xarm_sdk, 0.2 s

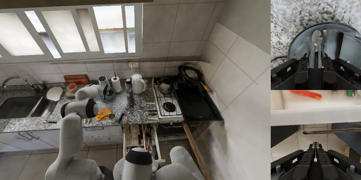R 31 -23 114, 0 1 -100, 1 -100 -1, 1. L 775 294 246, 21 2 -98, -9 100 0, 25. Camera -67 -49 1268, 67 3 -75, 1 -100 -3
right.set_servo_cartesian([31.3, -23.1, 113.7, -179.4, 0.0, 0.7])
right.set_gripper_position(11)
left.set_servo_cartesian([774.6, 293.8, 246.2, 179.8, 12.0, -174.7])
left.set_gripper_position(252)

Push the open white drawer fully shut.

right.set_servo_cartesian([33.8, -22.1, 97.7, -180.3, -0.1, 3.2])
right.set_gripper_position(0)
left.set_servo_cartesian([772.4, 293.8, 246.3, 179.8, 11.8, -174.7])
left.set_gripper_position(254)
